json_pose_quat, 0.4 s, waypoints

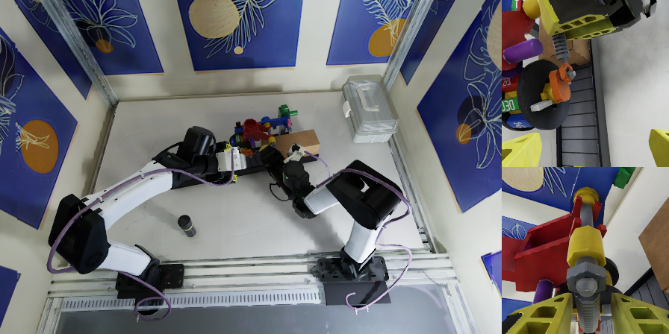R 359 -61 152, 90 43 -10, 5 -33 -94, 25. L 299 47 174, 43 -57 -70, -89 -13 -44, 72. Camera -196 -23 941, 53 1 -85, -3 -100 -3
{"right": {"position": [0.359, -0.061, 0.152], "rotation": [0.502, -0.685, 0.286, -0.443], "gripper": 0.025}, "left": {"position": [0.299, 0.047, 0.174], "rotation": [0.048, 0.645, -0.659, 0.383], "gripper": 0.072}}

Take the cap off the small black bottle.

{"right": {"position": [0.333, -0.064, 0.152], "rotation": [0.510, -0.691, 0.270, -0.436]}, "left": {"position": [0.256, 0.089, 0.170], "rotation": [0.033, 0.638, -0.716, 0.282]}}
